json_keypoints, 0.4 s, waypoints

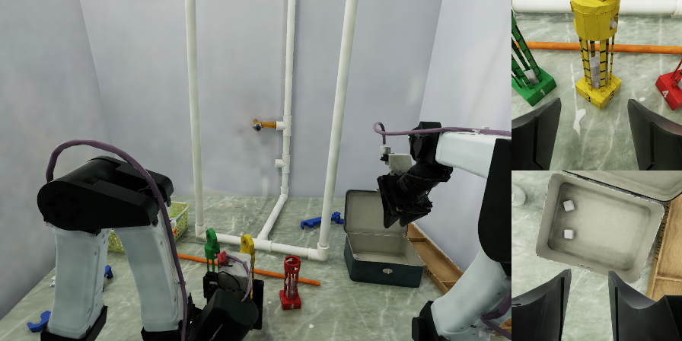R 286 -330 171, 59 10 -80, 17 -99 0, 34. L 163 35 49, 98 -17 -9, -17 -99 -1, 64. Camera -321 -11 520, 94 3 -35, 3 -100 0
{"right": {"points": [214.9, -342.0, 266.9, 281.1, -303.2, 170.8, 290.2, -356.1, 170.7]}, "left": {"points": [45.4, 55.3, 59.8, 156.2, -5.9, 48.6, 170.3, 76.5, 49.6]}}

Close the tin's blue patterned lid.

{"right": {"points": [303.6, -411.6, 274.6, 369.3, -387.9, 173.3, 367.2, -442.3, 173.8]}, "left": {"points": [45.4, 55.4, 59.7, 156.2, -5.8, 48.4, 170.3, 76.6, 49.6]}}
